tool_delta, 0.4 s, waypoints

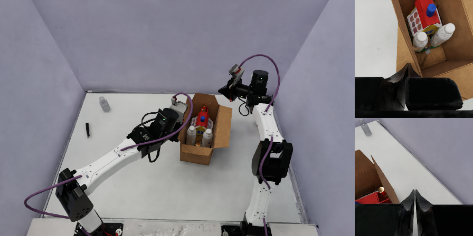R 196 737 661, -75 25 61, 63 -1 78, 0. L -6 748 453, 42 57 71, 86 -1 -50, 0. Camera 980, -1 83 56, 100 1 0

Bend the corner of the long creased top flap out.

R499499500500500501500 L488497507499500502500
